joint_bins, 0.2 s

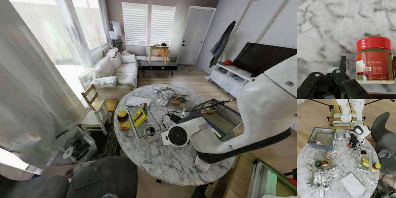R joints 21 25 -3 -131 -58 138 -37, 487 57 21, 14 -56 -82, -96 -26 1, 61. Camera 381 449 609, 60 -50 -63, -61 -79 5

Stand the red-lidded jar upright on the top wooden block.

107 122 135 121 153 152 94 177
